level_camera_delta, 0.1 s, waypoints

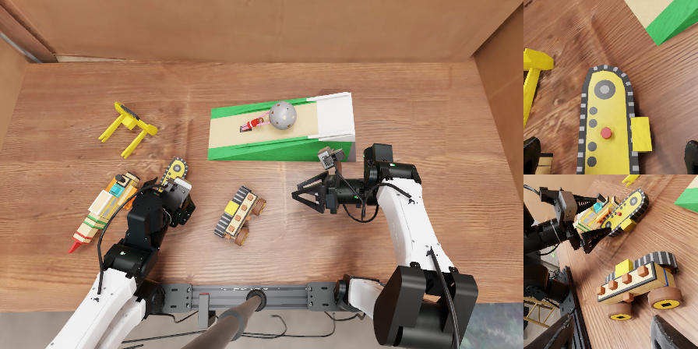R 87 660 185, -92 37 10, 36 71 60, 43. L -241 751 217, 3 59 80, 83 44 -35, 87. Camera 850, 0 95 33, 100 0 0

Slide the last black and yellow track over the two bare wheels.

R500500500500500500501 L491516496498494500500
